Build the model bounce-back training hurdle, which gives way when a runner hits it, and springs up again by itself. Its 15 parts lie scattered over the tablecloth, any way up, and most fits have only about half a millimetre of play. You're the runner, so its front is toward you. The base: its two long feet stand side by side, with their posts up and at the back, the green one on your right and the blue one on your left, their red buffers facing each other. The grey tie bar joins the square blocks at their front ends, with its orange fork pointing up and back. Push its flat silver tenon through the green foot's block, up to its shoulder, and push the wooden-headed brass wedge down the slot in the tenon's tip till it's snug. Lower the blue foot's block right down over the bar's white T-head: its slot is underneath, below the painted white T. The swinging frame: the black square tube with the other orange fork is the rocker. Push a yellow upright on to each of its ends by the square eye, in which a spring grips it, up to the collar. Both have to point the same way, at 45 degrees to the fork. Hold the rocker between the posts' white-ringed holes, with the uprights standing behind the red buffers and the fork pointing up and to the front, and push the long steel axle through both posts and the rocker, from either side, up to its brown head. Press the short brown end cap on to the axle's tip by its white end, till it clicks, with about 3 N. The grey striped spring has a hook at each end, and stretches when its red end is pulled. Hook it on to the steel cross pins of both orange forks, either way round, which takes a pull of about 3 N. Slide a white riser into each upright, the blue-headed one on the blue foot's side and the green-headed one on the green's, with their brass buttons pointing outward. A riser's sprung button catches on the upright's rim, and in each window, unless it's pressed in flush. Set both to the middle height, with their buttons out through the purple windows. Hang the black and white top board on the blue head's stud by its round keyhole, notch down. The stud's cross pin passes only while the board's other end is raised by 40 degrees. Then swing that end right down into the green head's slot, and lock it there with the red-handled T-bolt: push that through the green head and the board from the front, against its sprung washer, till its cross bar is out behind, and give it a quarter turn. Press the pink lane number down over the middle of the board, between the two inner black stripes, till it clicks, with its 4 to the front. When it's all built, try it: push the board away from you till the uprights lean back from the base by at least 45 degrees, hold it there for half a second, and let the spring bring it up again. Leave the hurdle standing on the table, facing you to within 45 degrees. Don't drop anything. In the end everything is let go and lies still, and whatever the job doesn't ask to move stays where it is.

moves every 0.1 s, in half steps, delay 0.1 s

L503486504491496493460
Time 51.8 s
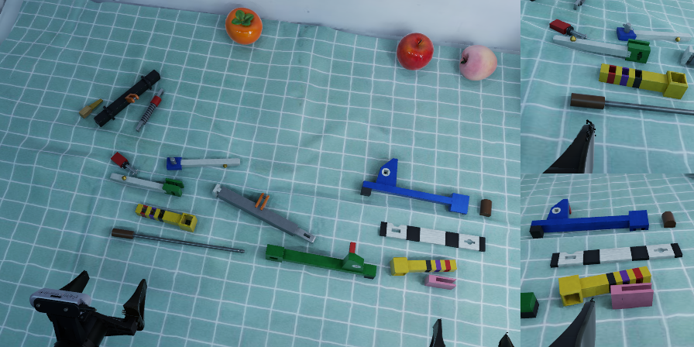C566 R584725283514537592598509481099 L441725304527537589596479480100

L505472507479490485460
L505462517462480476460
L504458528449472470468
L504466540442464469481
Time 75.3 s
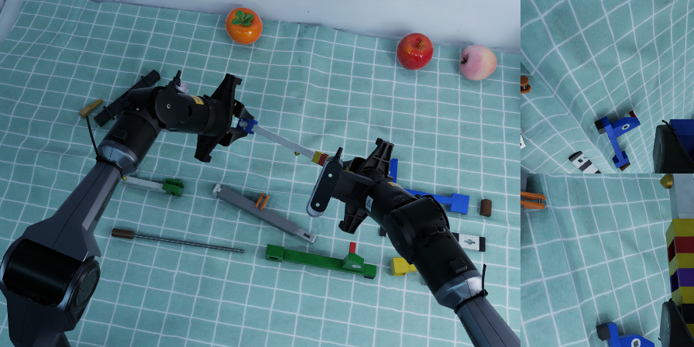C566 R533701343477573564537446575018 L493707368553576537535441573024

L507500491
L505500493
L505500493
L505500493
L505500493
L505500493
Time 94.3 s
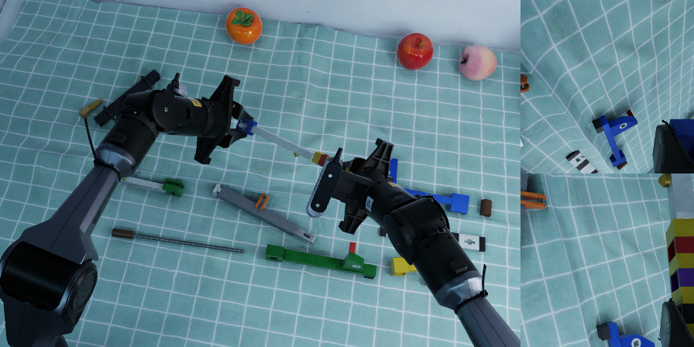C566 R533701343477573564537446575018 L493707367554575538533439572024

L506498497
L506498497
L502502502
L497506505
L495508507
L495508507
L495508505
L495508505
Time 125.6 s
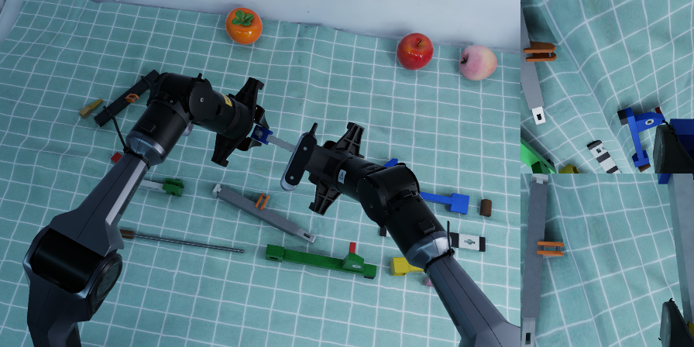C566 R521705350469577555542459581018 L499708363544586525539456581023

L513500490
L513498490
L511498490
L511500490
L513500490
L513498490
L511498490
L507498493500502500490
L501496494500500502490
L495496497503500504490
L490496500503500506490
L490496500503500506490
L492496499
L492498499
L492498501
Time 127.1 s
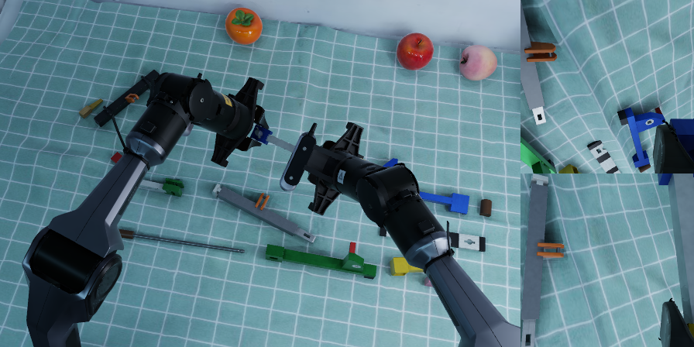C566 R521705350469577555542459581018 L499707363544586526539456581023

L492498501
L492498501
L492498501
L492500501
L492500501
R504502501 L494502503
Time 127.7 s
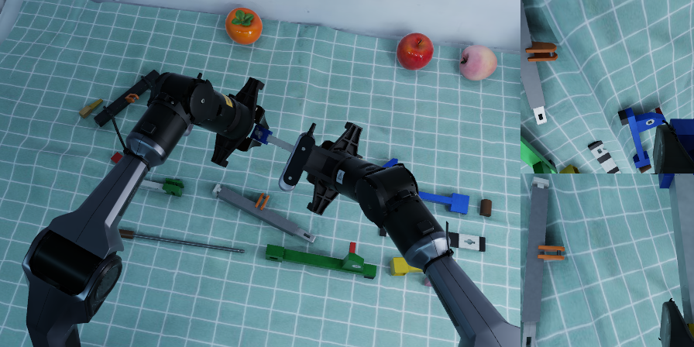C566 R520705350468577556542459581018 L499707363543586526540456580023

R504502501 L494502503
R504502501 L494502503
R504502501 L494502503
R504502501 L496502503
R504502499 L496502503
R504500499 L496502503
L496502503
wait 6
R502502500500500498517
R502502500500500498517
R502502500500500498513
R502504498
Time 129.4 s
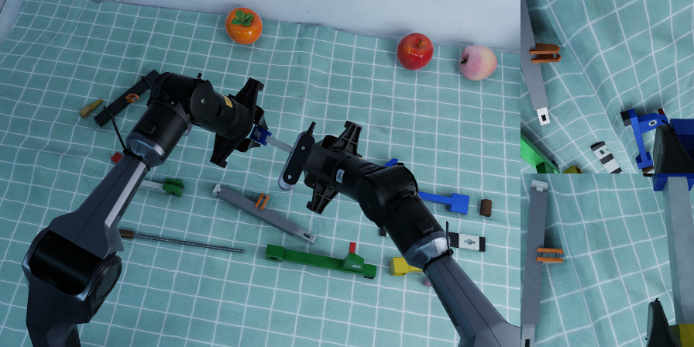C566 R520704350468576556542459581032 L499707362542587526541456580023

R502504498
R502504498
R500504498491502506500
R498504498482502511500
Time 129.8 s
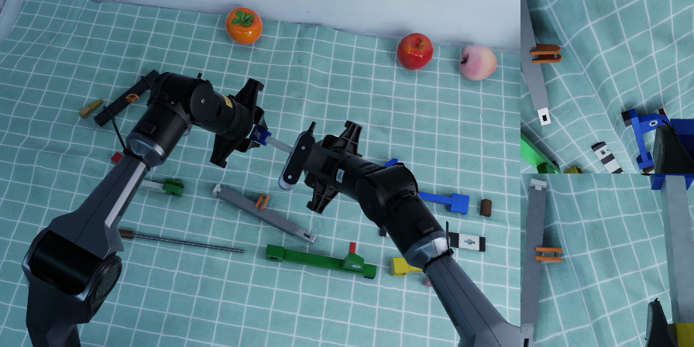C566 R520704350468577556542459581033 L499707362542587526541457580023

R496504499484502511500
R500504498489500508500
R502504500
R502504500
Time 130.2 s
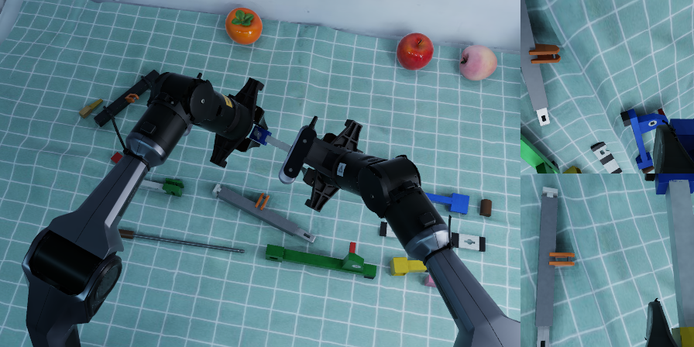C566 R519705350465579551545466583033 L499707362542587526541456580023

R502504502
R502504502
hold
hold
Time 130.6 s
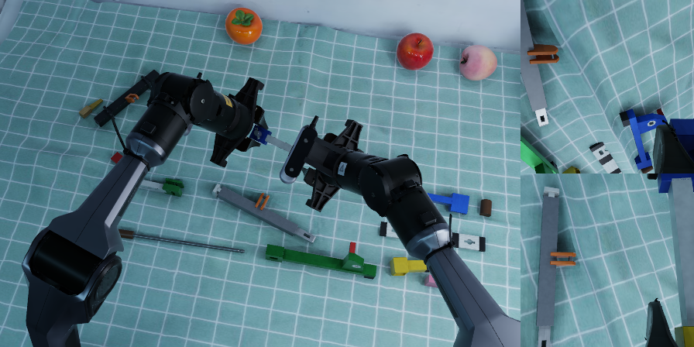C566 R519705350465579550545467583033 L499707362543587526540456580023

hold
hold
hold
R500498500500500500467
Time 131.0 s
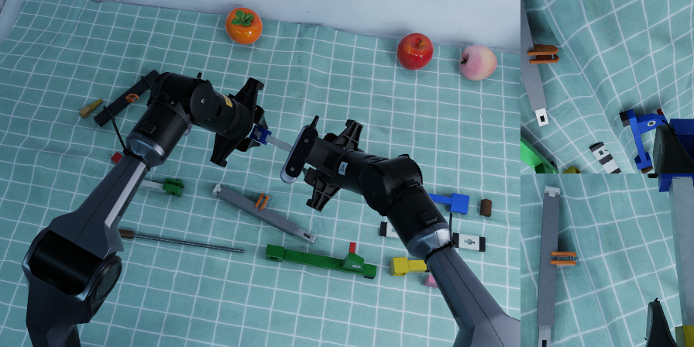C566 R520705350465579550545467583033 L499707362543587526540456580023

R500498500500500500467
R500500500500500500482
R500498500502500500483
R500500500500500500483
R500498500500500500483
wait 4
L506502497494502501490
L509504494488502504490
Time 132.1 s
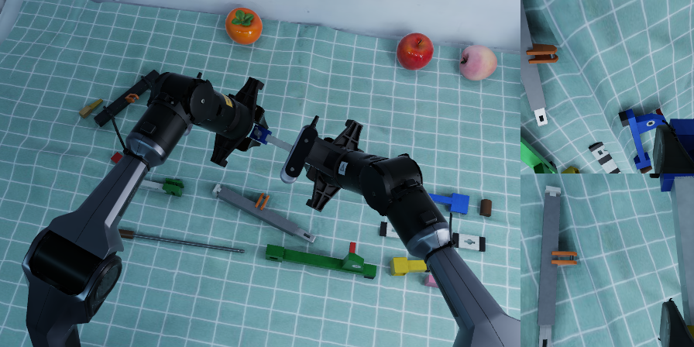C566 R520705350465579550545468583018 L499707363543587526540456580023

L513504494486502502490
L513504492488500502490
L515502490492500499490
R496498501 L518500487
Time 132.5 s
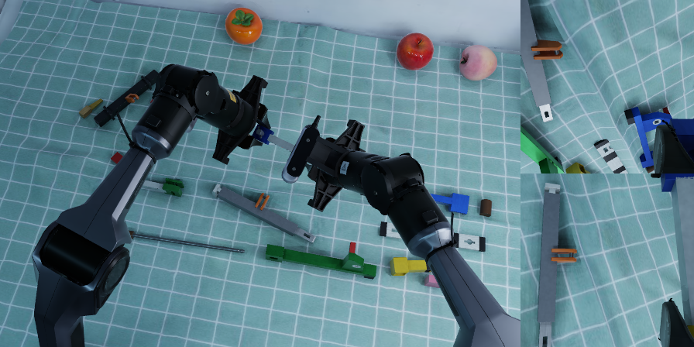C566 R520705350465580549545468583018 L500707363542588522542460581023

L522498486
L526496484
L524496484
R496498501 L521498482
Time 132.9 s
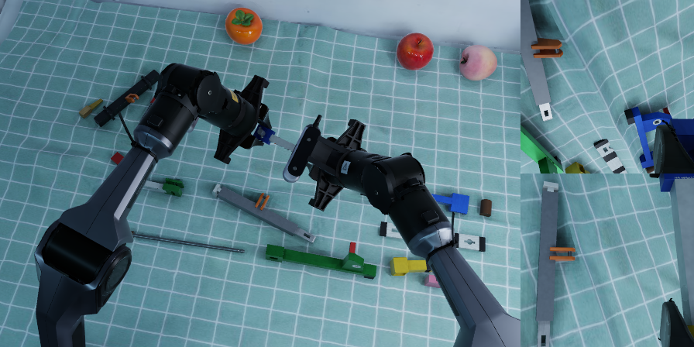C566 R521705350465580550545468583018 L500707363541589521542461582023

R496498501 L522498484
R496498501 L520498485
R496498501 L520498485
L518498485
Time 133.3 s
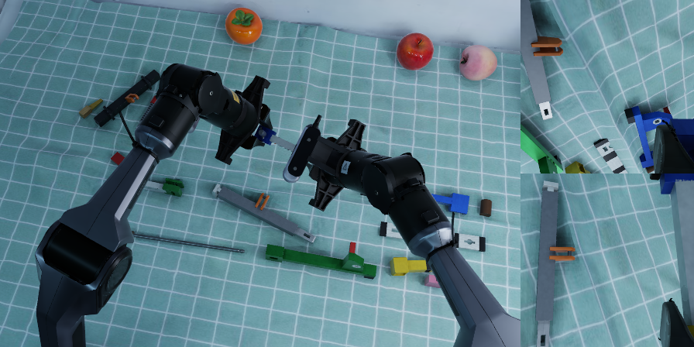C566 R521705350465580550545468583018 L501707362541589521542461582024

L518498487
L516498487
L515498490
L513498490
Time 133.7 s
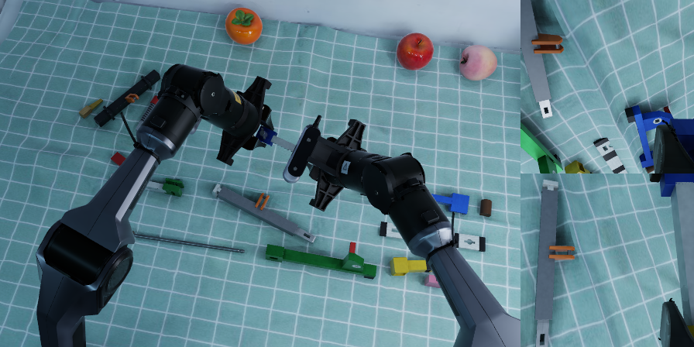C566 R521705350466580550544467583018 L501707362541589521542461582024

L513498490
R496498501 L511498490
L511498492
L509498492
L507498493
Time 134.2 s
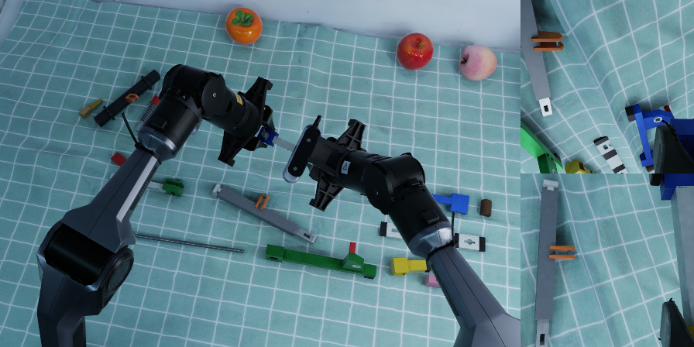C566 R521705350466580550544467583018 L502707362541589521542461582024

L505498495
hold
hold
hold
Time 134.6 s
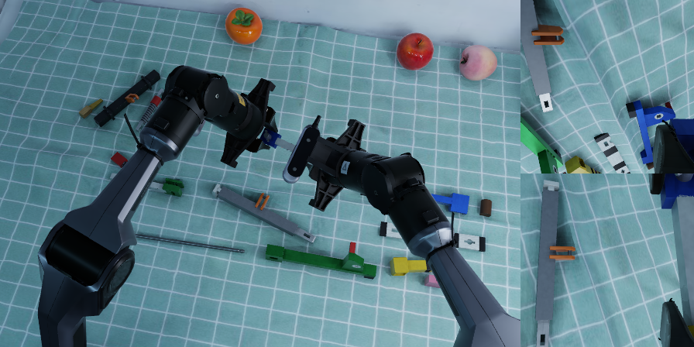C566 R521705350465580550544467583018 L503707361541589520541462583024

L496500501
L494500501
L494498503
L494496503504500497490
L494498499502502500490
L493502497498502500490
L494504499
L496506501
L497504505
L499502506
L497498507502500500490
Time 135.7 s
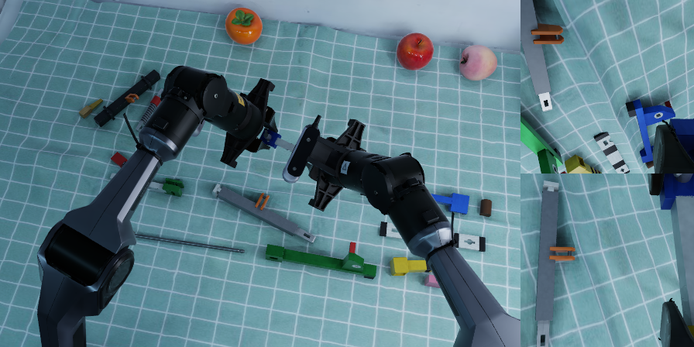C566 R521705350465580550545467583018 L503707361542589520541462583024

L497494505504500499490
L496498503
L494502501500502500490
L494502501
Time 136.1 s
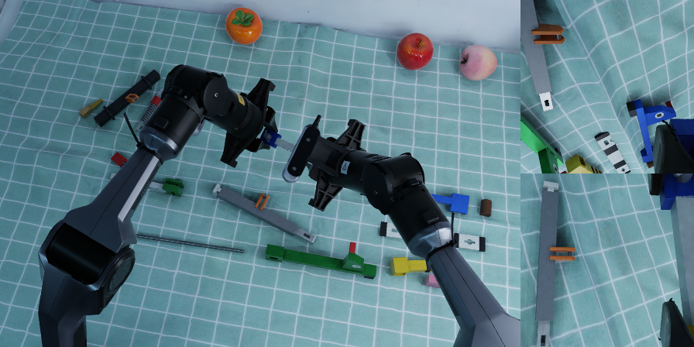C566 R521705350465580550545468583018 L503707361542589520542462583024

L494502501
L494502501
L494502501
L494502501
L494502501
L496502501
L496502501
L496500501
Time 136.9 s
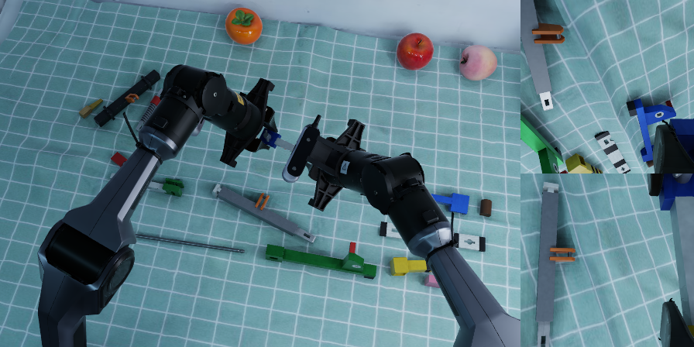C566 R520705350465580550545468583018 L503707361542589519541462583024

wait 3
L492498503503500504490
L489496506503498506490
L485494508505498505490
L484492511505498505490
L485492510505498505490
L487494510505498505490
R504502497 L487496510505498503490
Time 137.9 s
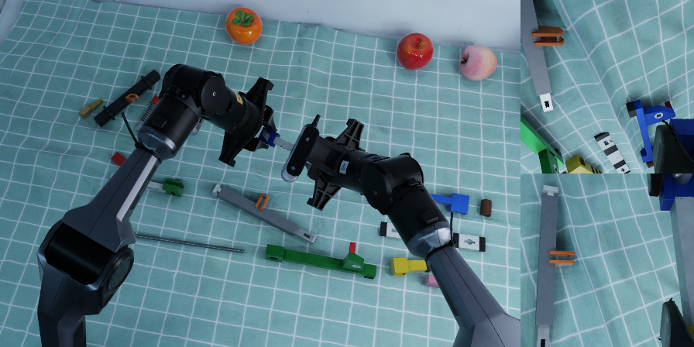C566 R520705350465579550545467583018 L502707361542589520542462582024

R504502497 L489496510505496503490
R504502497 L487496510505498503490
R504502499 L489496508
R504504499 L491498508
R506502499 L491498508
R506502499 L493498505
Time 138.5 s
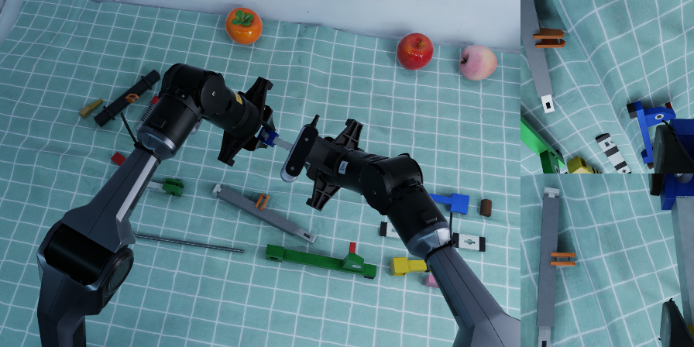C566 R520705350464579550545468583018 L502706361541589520542462582024

R506504499 L493500505
R504504497 L495500505
R504504497 L495500505
R504504497
R504504497
R502502498
hold
R502502498
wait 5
R502502498500502500517
R502502498500502500517
R500502498500500500513
hold
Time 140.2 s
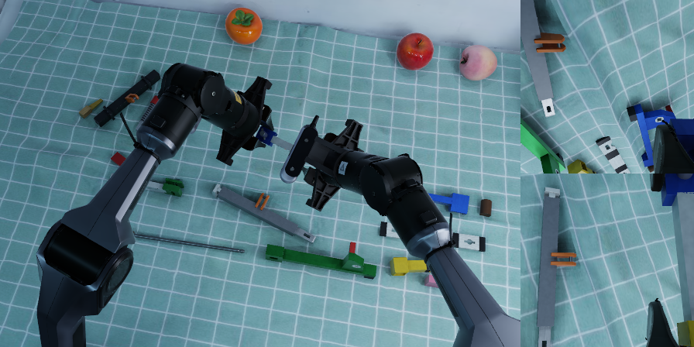C566 R519705350464579550545467583032 L501706362540589521543462582024

L504498499
L504498497
R506500497 L504500499
R509496494 L504500499
